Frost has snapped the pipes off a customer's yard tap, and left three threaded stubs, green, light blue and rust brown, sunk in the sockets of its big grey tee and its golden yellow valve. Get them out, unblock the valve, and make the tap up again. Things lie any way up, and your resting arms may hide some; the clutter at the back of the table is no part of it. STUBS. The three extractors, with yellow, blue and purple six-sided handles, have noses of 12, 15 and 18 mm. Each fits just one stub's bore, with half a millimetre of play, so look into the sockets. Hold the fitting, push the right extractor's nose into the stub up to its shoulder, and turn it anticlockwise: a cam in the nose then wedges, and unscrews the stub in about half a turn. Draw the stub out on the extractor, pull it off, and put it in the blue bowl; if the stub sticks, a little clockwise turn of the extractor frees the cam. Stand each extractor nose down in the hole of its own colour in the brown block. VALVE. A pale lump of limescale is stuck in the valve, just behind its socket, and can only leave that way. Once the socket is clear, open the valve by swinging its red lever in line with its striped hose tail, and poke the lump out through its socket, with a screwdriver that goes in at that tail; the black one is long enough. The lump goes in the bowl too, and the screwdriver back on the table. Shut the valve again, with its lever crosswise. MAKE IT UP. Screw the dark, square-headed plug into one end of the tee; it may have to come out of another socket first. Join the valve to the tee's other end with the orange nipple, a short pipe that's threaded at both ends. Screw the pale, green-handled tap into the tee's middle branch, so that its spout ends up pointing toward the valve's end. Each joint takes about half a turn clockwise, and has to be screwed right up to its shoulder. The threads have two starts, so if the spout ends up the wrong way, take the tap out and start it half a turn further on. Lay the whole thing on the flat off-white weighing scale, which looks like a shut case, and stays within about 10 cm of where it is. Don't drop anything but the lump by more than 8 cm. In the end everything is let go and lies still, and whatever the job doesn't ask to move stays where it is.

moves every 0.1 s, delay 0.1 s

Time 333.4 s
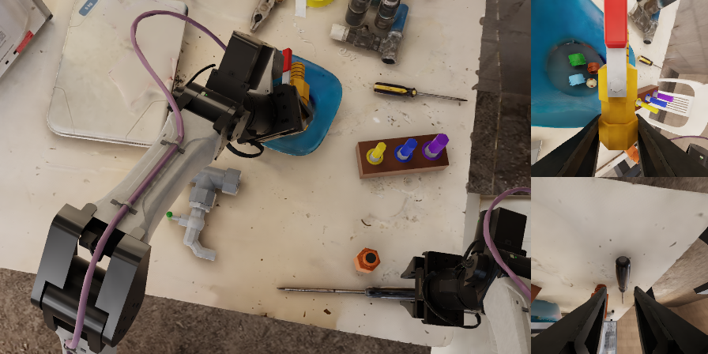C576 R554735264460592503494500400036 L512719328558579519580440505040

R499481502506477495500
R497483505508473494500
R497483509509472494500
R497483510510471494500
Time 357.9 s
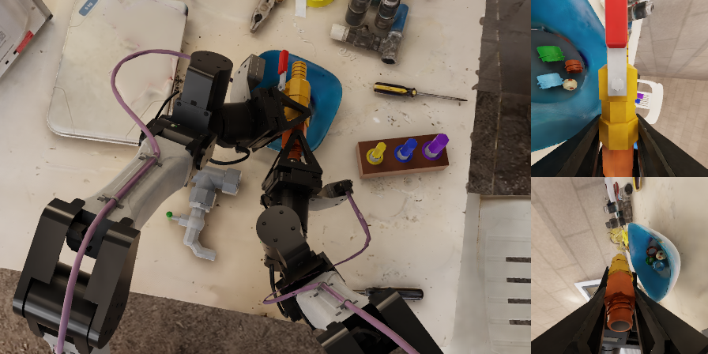C576 R510715320509518598472595485033 L513718328583550523549414511040

R499502500500501509526 L500502499
R499502500500501509526 L500502499
R499502500500500508523 L499502499
R491512495495497500500 L496505507503496504490
R489513495495495497500 L495507507503496504490
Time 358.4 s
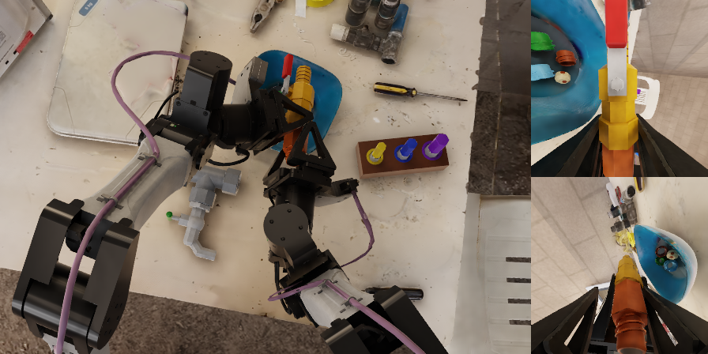C576 R513712322512514598461592492058 L514717326586548518546412512040

R490513495495496496500 L495507507503496504490
R492513496495496495500 L495507507503496504490
R493512496495496495500 L496507507502496504490
R494511493495497495500 L496506506502497504490
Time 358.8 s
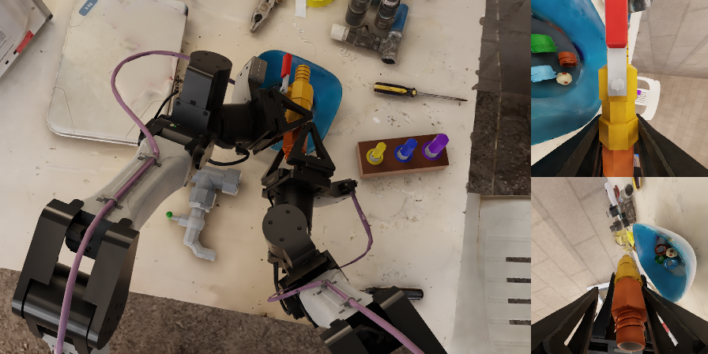C576 R513712321511514598459591491058 L514717327585549519547413512040

R497509491496498494500 L497505504502498503490
R498505481497498494500 L498503502
R500501471497499494500 L500502501
R502500464498500494500
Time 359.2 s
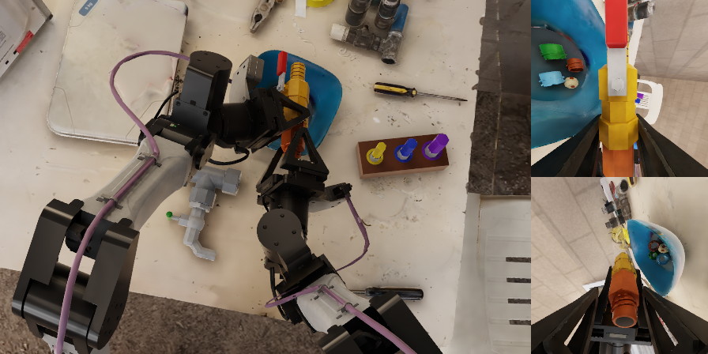C576 R510714318507517598461591488058 L513718328583551522549414513040

R504498462499501493500
R507500469499503493500
R509501475499504494500
R510501486499504495500
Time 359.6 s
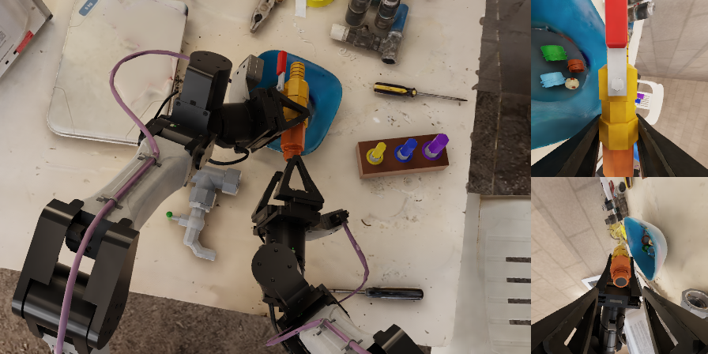C576 R508712308505517598463592486058 L513718328583551523550414512040

R510504492499504495500
R511506498497503494500 L499499502501500499490
R512508500496503493500 L496497504503499499490
R515506506495502491500 L490491511508498500490
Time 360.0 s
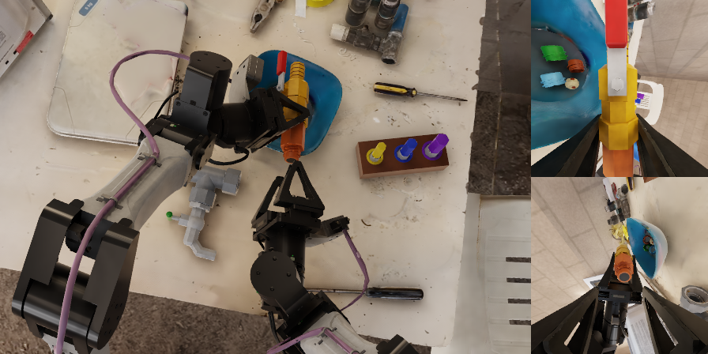C576 R508711306506517598464592487058 L513718328583551523550414512040

R516504511494501490500 L485484517512497501490
R519501521491500488500 L478474524519495502490
R518498527490498486500 L473466529525494503490
R519496532488495485500 L474460526529495504490
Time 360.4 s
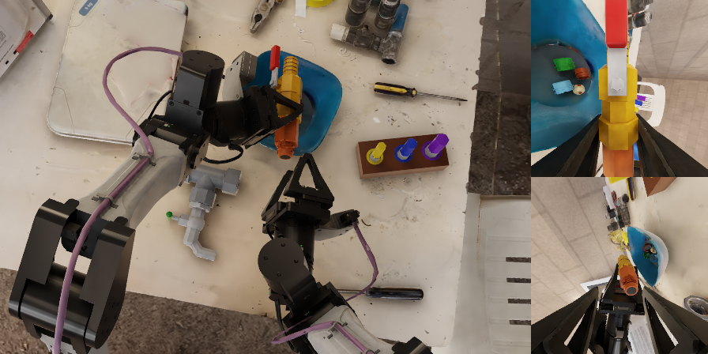C576 R513710310509521597465592483058 L509718331582551528551414506040

R521498532486493483500 L478457523531496505490
R523497531484491482500 L484460516530498506490
R522495528484490481500 L488463511529499507490
R514499518487489480500 L491471509523500505490
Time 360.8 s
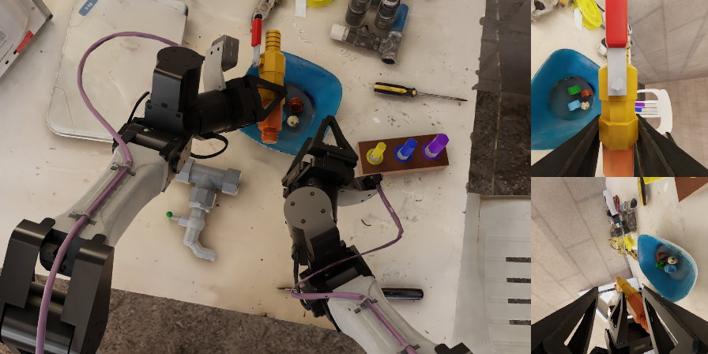C576 R521704322509529595464590476058 L503709335579546541555418487040

R513496514487487479500 L495475504522501505490
R516493514486485478500 L500478498523503506490
R513491512488485478500 L500480497520502505490
R515484509488483478500 L506483489521505507490
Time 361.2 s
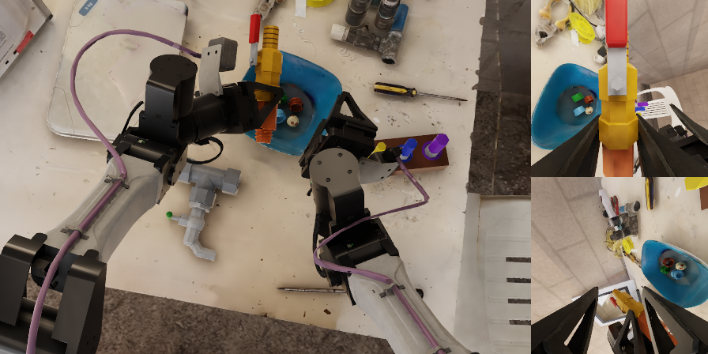C576 R526700328505537593465587466058 L502707334577544546559424473040

R513486503486479477500 L512486481523508508490
R509490497484476477500 L514493472523510509490
R506493491483474477500 L514498470522511509490
R501503482482472477500 L511501471521511509490
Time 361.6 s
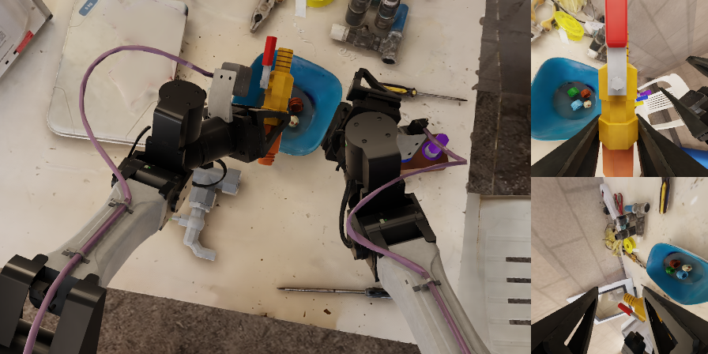C576 R531692331497546589471585455058 L505709324578545544562434457040

R497510476481471478500 L509502473521510509490
R497513479485475479500 L506495485518506506490
R496513475486474481500 L505495484518507506490
R495511471486471482500 L504497483519507506490
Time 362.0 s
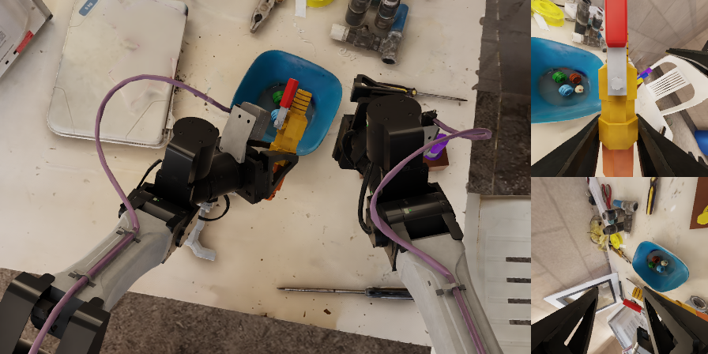C576 R530693326485562577484575436058 L508715312579548539561446442040

R495509465485469484500 L502502475520508507490
R494506460484467485500 L502506471520510508490
R493505455484466488500 L500506474520509508490
R493505451484465490500 L498504478521509507490
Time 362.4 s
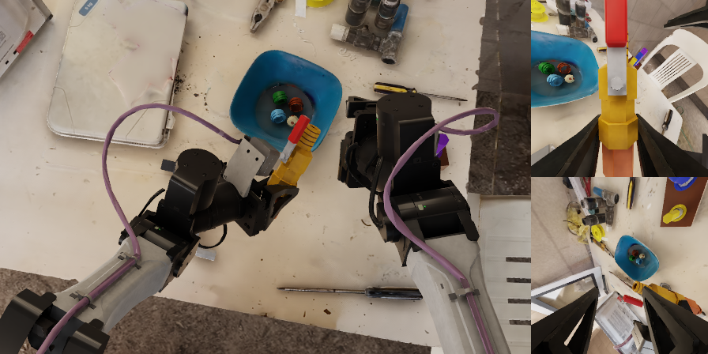C576 R528694319476573564495565424058 L507720301579550536558458431040

R493504447484465493500 L497501481522508507490
R493501446485466495500 L497500484522508506490
R495501458490471495500 L499495493518505504490
R495499461492472497500 L500491498518504502490
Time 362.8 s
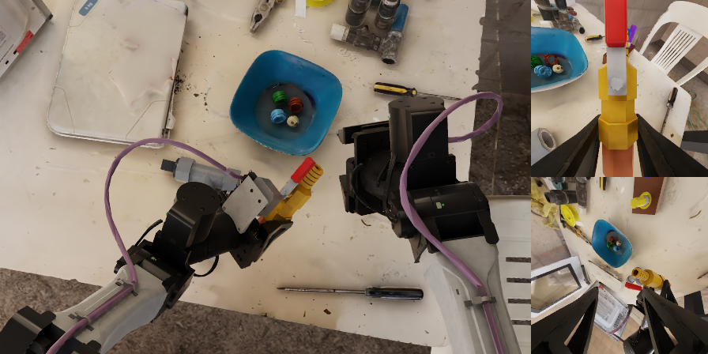C576 R525693306464582544508550413058 L506725291578552534553473420040

R495498465494474498500 L501489500517503502490
R496496468495474499500 L501489499516503501490
R496496471497476500500 L502488500515503501490
R497497475499477500500 L502488502514502500490
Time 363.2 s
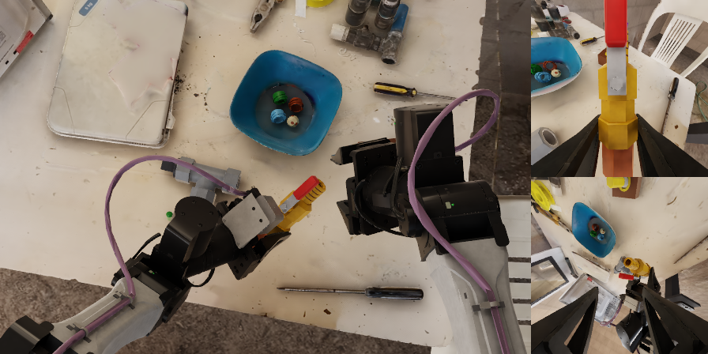C576 R523692297456585530514540409058 L505725288578551535549484414040

R497499478500479499500 L502487504512501499490
R497497481501479499500 L502487504511500499490
R498496484503480499500 L502487504510500498490
R498496486503480499500 L502488504510500498490
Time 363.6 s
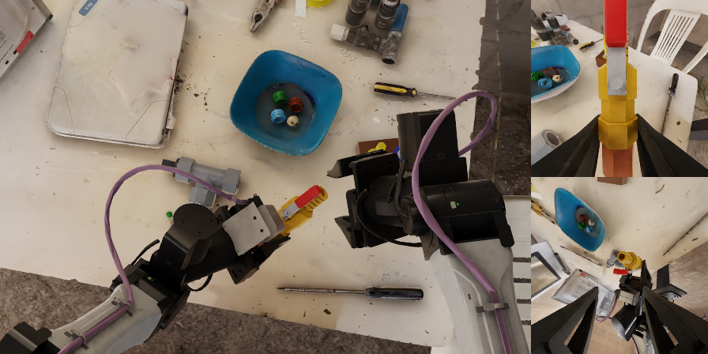C576 R522691292452585522517534408058 L505725287579550537546492412040

R499498486503481500500 L502487504510500498490
R499498487503481500500 L503486504511500498490
R500500489504482499500 L503486505509500498490
R500501492506483499500 L503487507508499498490
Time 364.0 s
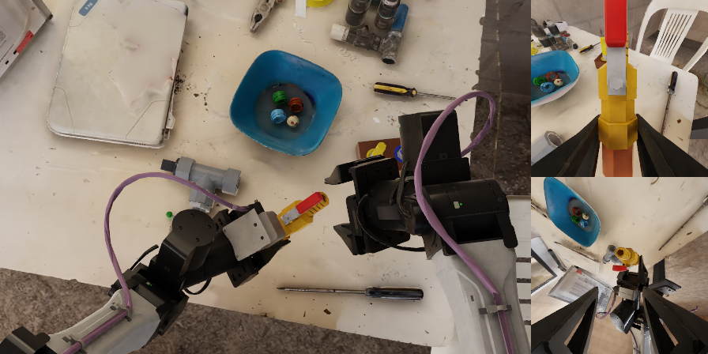C576 R521690289449584517519531407058 L505724286579548537544497410040

R501501495507483498500 L502489508506498498490
R501501496507483498500 L502490508505498498490
R501502496507484498500 L502490507505498497490
R501501496507484498500 L502489507505498497490
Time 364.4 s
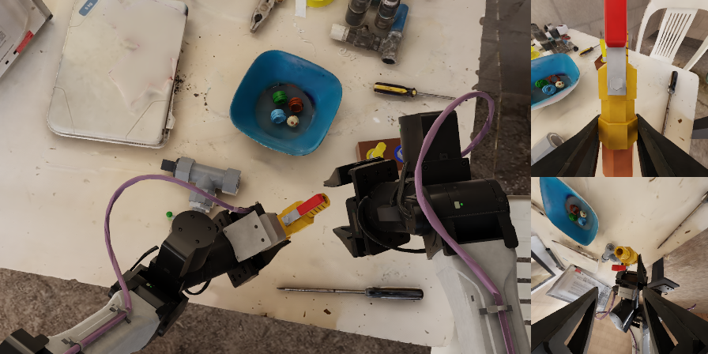C576 R521690289449584517520531407058 L505723286579548538544498410040

R501501497507485498500 L502490506504498497490
R501501498507486498500 L501493504502499498490
R500501499507487498500 L501496502
R500501500506488498500 L500498501
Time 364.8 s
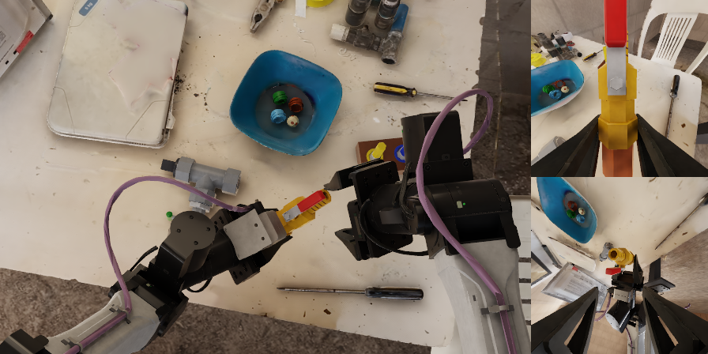C576 R521690288448584515524531408058 L506721287580545541545501411040

R500501501506490498500
R500501501505492498500
R500503501503494499500
R500503501502496499500
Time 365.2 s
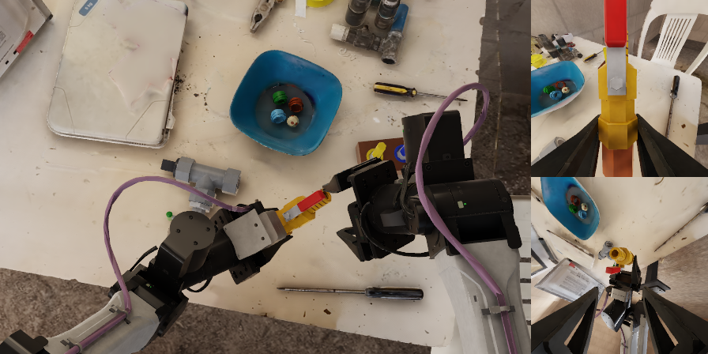C576 R521690288448584515531535412058 L506721287580545541545501411040

R500503501
R500502500
hold
hold
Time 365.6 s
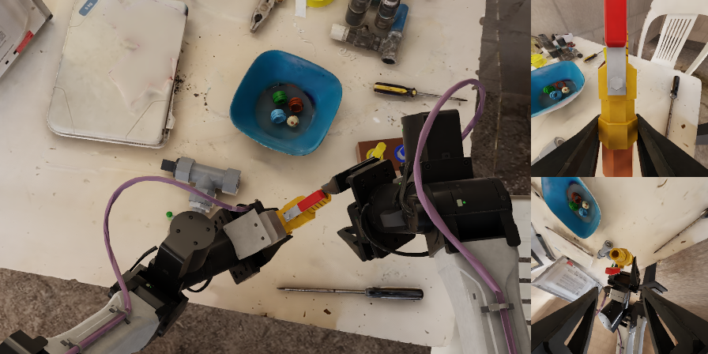C576 R521690288448584514534536413058 L506721287580544541545501411040

R500501500499501500460
R500501500499501500460
R500501500499501500467
R500501500499501500487
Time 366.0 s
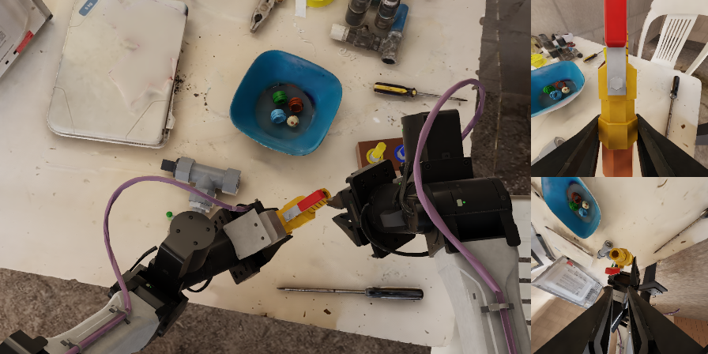C576 R521690288448584514534536413015 L506721287580544541545501411040

hold
hold
R500501500500501500505
R500500500500501500505
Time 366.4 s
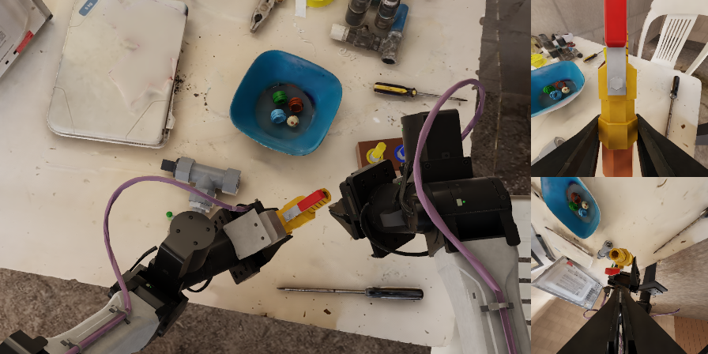C576 R521690288448584514534536413002 L506721287580544541545501411040

R500501500500500500505
hold
R497506500
R494511501499500501500
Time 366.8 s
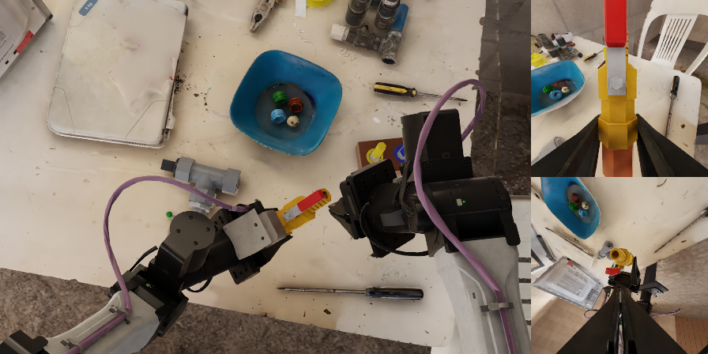C576 R521690288448584515533536413002 L506721287580545541545501411040

R491519501499500503500
R487523502498500504500
R483522506499499505500
R481517512500499505500
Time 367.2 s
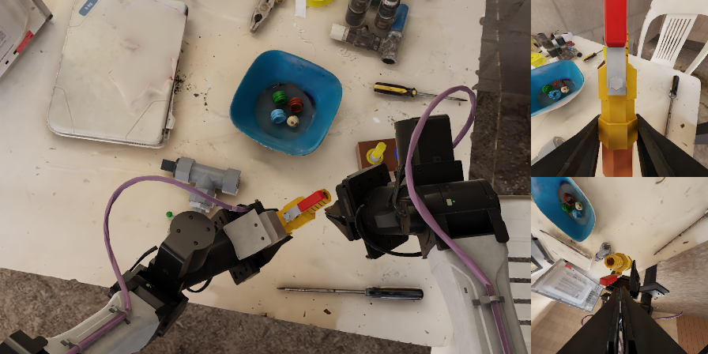C576 R519697288447584513532534411002 L506721287580545540545500411040

R481510520501500504500
R481505524501500503500
R479502526
R476497530504500503500
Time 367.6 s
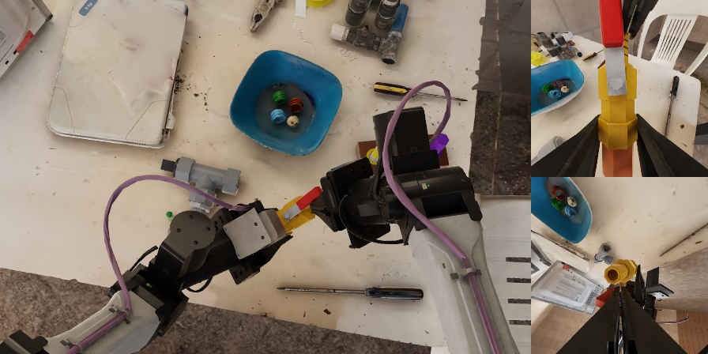C576 R516702292445583510531531410002 L506721287580545541546500411040

R480495524505500502500
R480497519505499502500 L502499500
R481498516505500502500
R481500515504500502500
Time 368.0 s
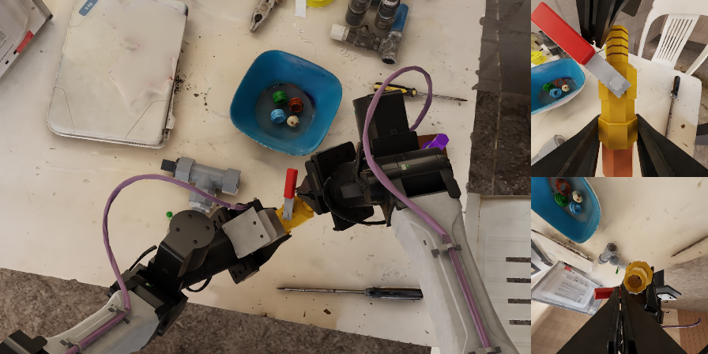C576 R511703297445583510531532410002 L505721288579545541546499411040

R484499513504499501500
R486499511504499501500
R488499509504499501500
R488501507503500500500
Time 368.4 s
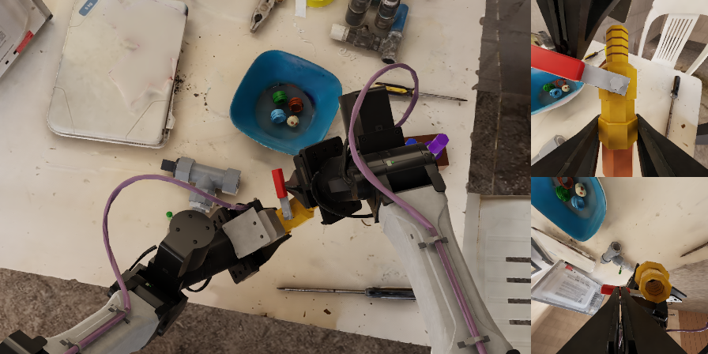C576 R507704300444582512530534411002 L505721288579545541546500411040

R487503506
R489503505
R490504504
R491504503
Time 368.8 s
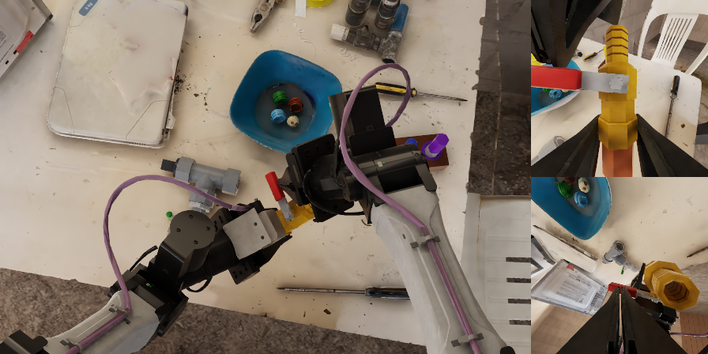C576 R505705300444582513530534411002 L506721287579545541545500411040

R493503502
R494503501
R496503501
R496504500
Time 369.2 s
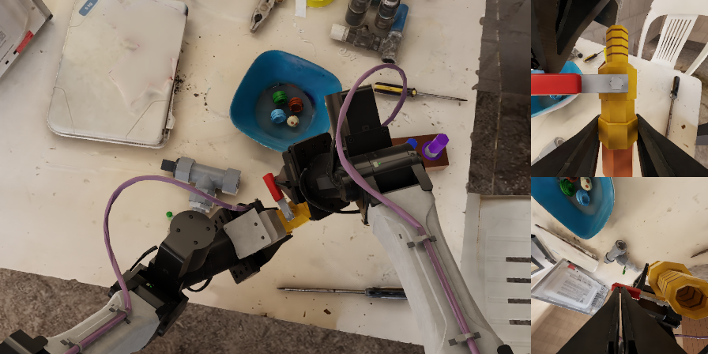C576 R504705301444581514530535411002 L506721288580544541545501411040

R497503500
R497503500
R497502499
R497501499
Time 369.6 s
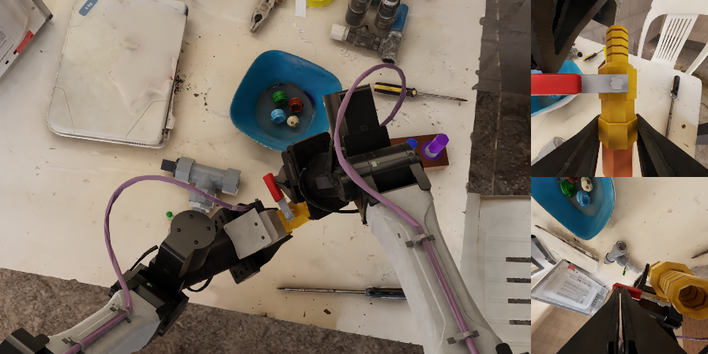C576 R504705302444582514530535411002 L506721288580545541545500411040

R497501499
R498500499 L500498501
R498500499 L500497501
R498499499 L500497501
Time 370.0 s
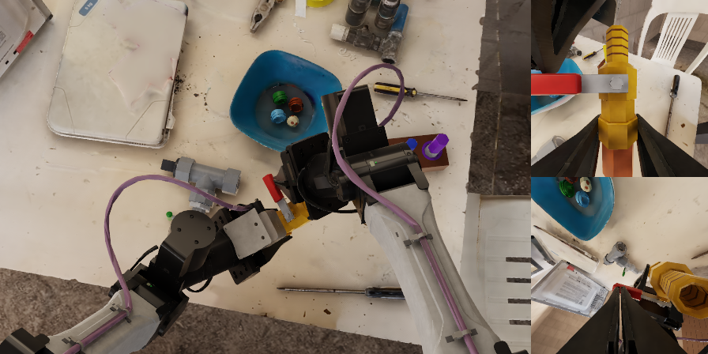C576 R503706302445582514530535411002 L506722287579546540545500411040

R498499499 L500497501
R498499499 L500497501
R498499499 L500497501
R499499499 L500497501
R499499499 L500497501
R499499498 L501497501
R504493498 L501497500
R508488497 L501497500
R515479496 L501497500
R521472496 L500499500
R524472496 L499502500
R525475497 L498505499
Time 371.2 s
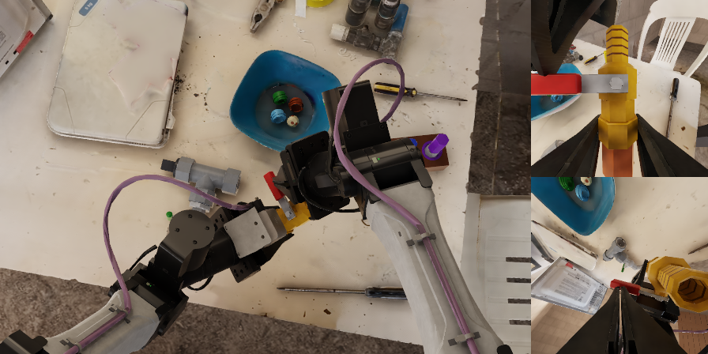C576 R504702300443582510532533411002 L507719288581542541545502411040

R521480499 L496509497497499503490
R516483499503501500500 L496510497497499503490
R513484501504501500500 L495511500500500503490
R512485503505501500500 L494513503504502502490
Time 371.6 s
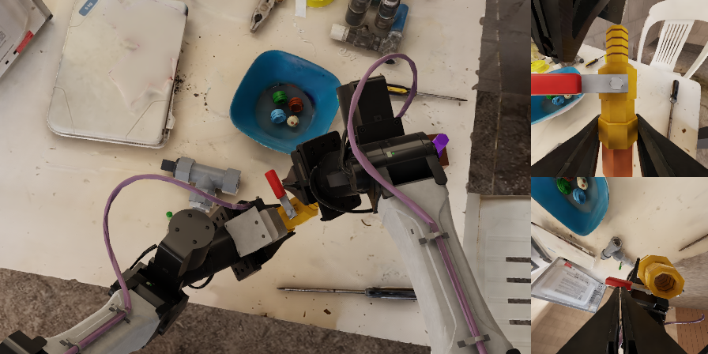C576 R506700299443582508532531411002 L507718288581541541544502410040

R512485504506502500500 L491515508511504502490
R512485505506502500500 L488518511517506502490
R515490502503501501500 L485516509519507502490
R515498499500498501500 L487511505520508501490
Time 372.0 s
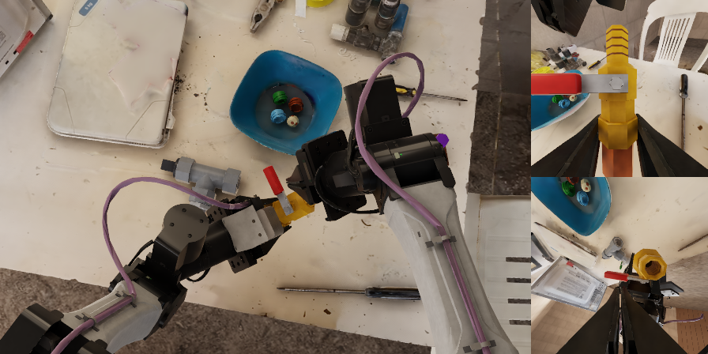C576 R508698299443582510532533411002 L505722292582539543541512410040

R515507495495496503500 L493503501516507500490
R514511492493494504500 L497500497511505499490
R512514492492494505500 L498501494505504499490
R510516492491494505500 L496506493
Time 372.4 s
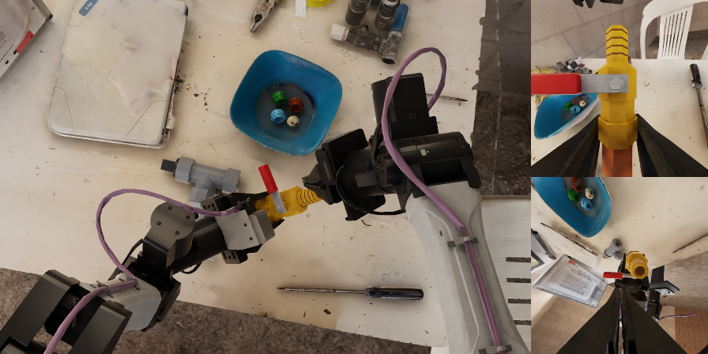C576 R514697299440580509532534412002 L503722294584531544537527411040

R507516492491495504500 L495511493
R505513493493496504500 L494514493497500502490
R504511494493496504500 L495513494496500502490
R505511494493497504500 L497508496
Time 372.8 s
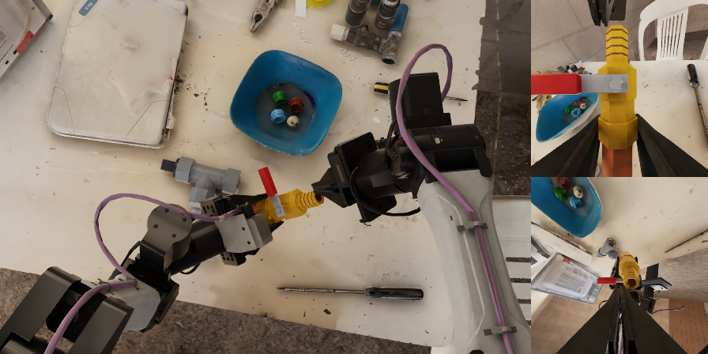C576 R517699297437578502535531411002 L503722293585530543535528411040

R506512494493497505500 L498502500
R505512494493498504500
R502511495494498503500
R500510496494499502500
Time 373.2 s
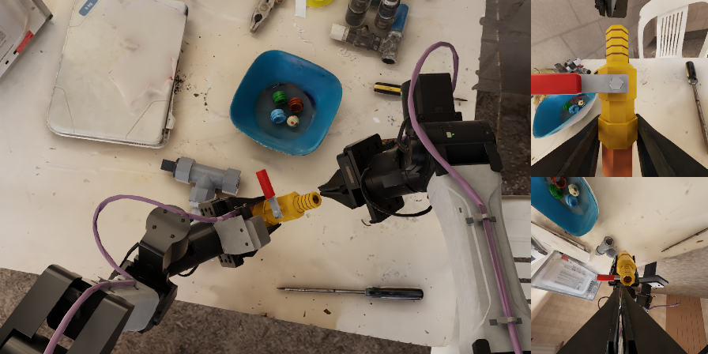C576 R519700296434575499536530412002 L502723293585531543535527410040

R499510497495499501500
R499509497495500501500
R499510498495500501500
R500508498496500501500
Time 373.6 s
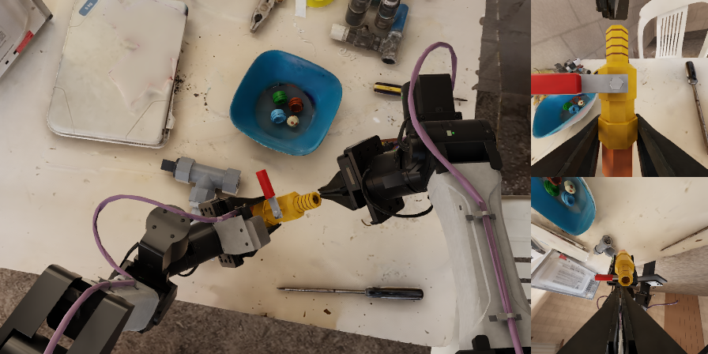C576 R519700296434575497536529411002 L502723293585531543535527410040

R500506498497500500500
R500502499
hold
hold
